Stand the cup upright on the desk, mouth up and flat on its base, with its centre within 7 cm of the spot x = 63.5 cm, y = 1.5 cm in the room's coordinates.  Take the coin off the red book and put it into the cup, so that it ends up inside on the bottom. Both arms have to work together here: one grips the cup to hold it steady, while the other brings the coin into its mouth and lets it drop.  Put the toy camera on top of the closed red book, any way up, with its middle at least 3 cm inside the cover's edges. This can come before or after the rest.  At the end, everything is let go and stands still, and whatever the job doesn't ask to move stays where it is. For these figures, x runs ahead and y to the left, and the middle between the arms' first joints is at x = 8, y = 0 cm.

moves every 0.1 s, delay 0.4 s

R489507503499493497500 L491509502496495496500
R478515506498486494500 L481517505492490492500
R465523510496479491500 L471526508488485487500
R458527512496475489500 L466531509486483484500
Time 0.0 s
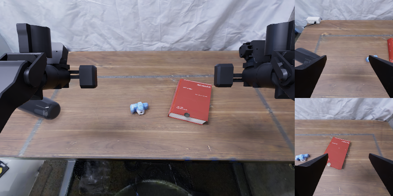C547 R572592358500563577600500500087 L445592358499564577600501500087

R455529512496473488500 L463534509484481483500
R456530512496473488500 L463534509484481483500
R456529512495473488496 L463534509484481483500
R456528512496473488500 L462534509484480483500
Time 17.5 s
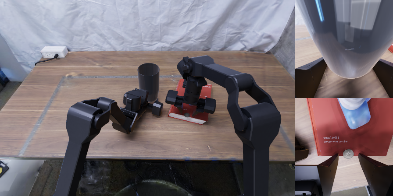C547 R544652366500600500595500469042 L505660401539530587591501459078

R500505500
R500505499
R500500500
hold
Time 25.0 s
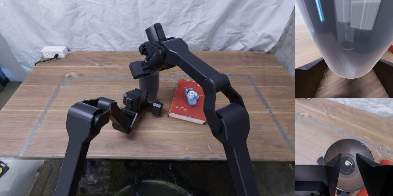C547 R503621404471575559590500544031 L505660401539530587591501459078

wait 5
R503489494
R507478487
R510470479501500500509
R512468475501500500509
R511477479500501500508 L500500500500500500514
R508483483 L500500500500500500509
R504492491 L500500500500500500508
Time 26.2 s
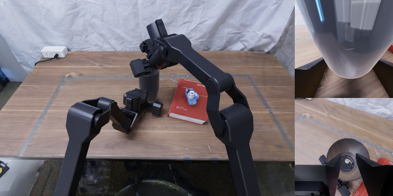C547 R504616401471575559590500544033 L505660401539530587591501459078

R502497497
L497499492
L493499484
L490499477
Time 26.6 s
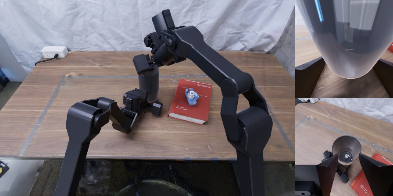C547 R508607393471575560590500544044 L505660401539530587591501459087

L489499474
L488493472
L487488471
L490487476
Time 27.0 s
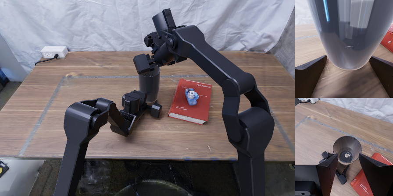C547 R508607393471575559590500544044 L503660397539530587591501459086

L493488482
L497493492
L499496498
L500497501
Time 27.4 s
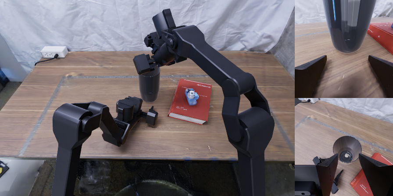C547 R508607393471575559590500544044 L498658386539531587591501459086

L500498501
L500498500
L500498500
hold
